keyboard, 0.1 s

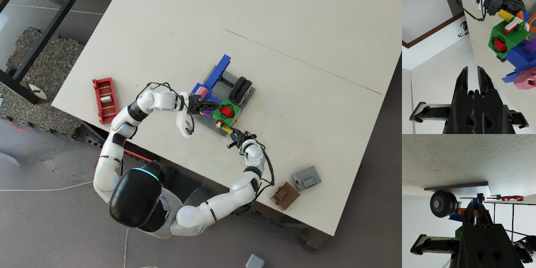R 119 1343 329, -44 58 69, -84 0 -54, 10. L 49 1119 358, 91 41 6, -40 83 38, 20. Camera 1398, 0 97 23, 100 0 0

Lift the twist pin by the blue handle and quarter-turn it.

R> d1 r2 x10
